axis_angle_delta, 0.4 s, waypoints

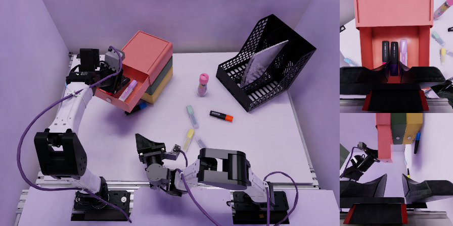R 204 154 137, 98 21 0, 0 1 -100, 46. L 409 251 205, 63 -34 -70, -48 -88 0, 27. Camera -171 25 972, 50 2 -86, 1 -100 -1

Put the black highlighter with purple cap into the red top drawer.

right position: 0.2 0.8 -0.1; rotation: -0.64 0.28 0.71 1.3; gripper: 4.6
left position: 0.0 0.0 0.0; rotation: -0.64 0.30 0.71 0.2; gripper: 5.0
